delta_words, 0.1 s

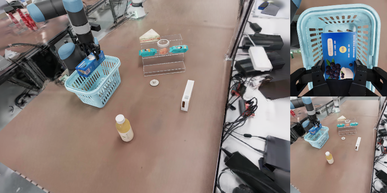R -354 497 745, -7 100 2, 90 7 -43, 52. Camera 759, -9 76 65, 99 11 0

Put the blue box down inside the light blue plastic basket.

R left 9 down 6 away 5 tipaway 1 ccw 2 close 17
